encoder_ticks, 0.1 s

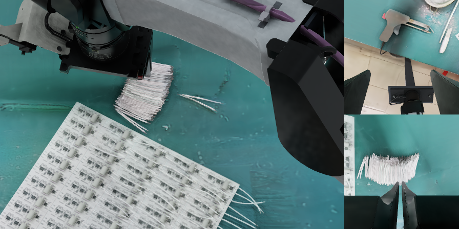R joints 33 137 121 -69 10 -25, 405 -101 47, 17 -10 -98, 83 -52 19, 4. L joints 11 85 112 -87 5 10, 277 353 313, 49 0 -87, -2 -100 -1, 87. Camera 7 34 809, 39 -18 -91, -37 -93 2
2425,3607,3423,1267,2162,1759,4,2168,3020,3317,1055,2107,2166,87

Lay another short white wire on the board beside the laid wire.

2422,3611,3405,1274,2163,1757,4,2168,3020,3317,1055,2107,2166,87
